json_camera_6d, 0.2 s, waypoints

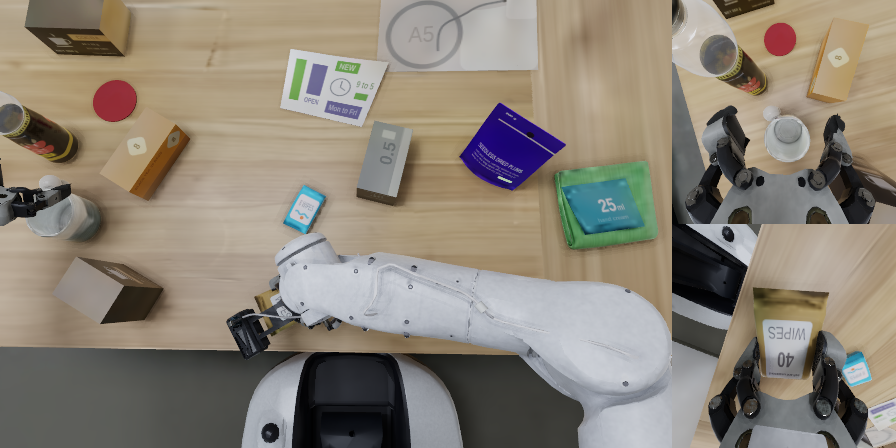R -73 137 803, -21 29 94, -49 -85 16, 72. L -503 -75 758, 18 -50 85, 96 27 -4, 107. Camera 866, -4 -17 -98
{"right": {"position": [-0.073, 0.137, 0.803], "rotation": [-0.844, 0.431, -0.319, -0.495, -0.855, 0.156], "gripper": 0.072}, "left": {"position": [-0.503, -0.075, 0.758], "rotation": [0.213, -0.822, -0.529, 0.961, 0.274, -0.038], "gripper": 0.107}}

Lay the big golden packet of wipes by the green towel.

{"right": {"position": [-0.068, 0.134, 0.797], "rotation": [-0.857, 0.401, -0.324, -0.465, -0.872, 0.151], "gripper": 0.047}, "left": {"position": [-0.504, -0.075, 0.758], "rotation": [0.213, -0.822, -0.529, 0.961, 0.274, -0.038], "gripper": 0.108}}
